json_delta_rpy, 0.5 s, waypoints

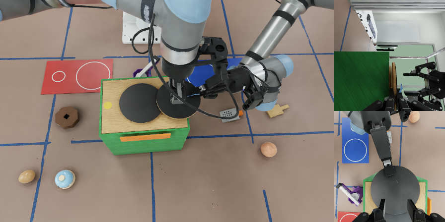R 552 63 292, 0 0 -100, 100 3 0, 50. L 534 132 248, 29 -96 0, 0 0 100, 8. Camera 844 2 810, -41 7 -91, 6 100 4

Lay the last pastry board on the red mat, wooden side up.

{"right": {"position": {"x": -0.1, "y": -0.1, "z": -6.8}}, "left": {"position": {"x": -28.5, "y": 92.9, "z": 32.8}, "rotation": {"roll": 1.6, "pitch": -2.8, "yaw": 0.3}, "grip": 0.00}}
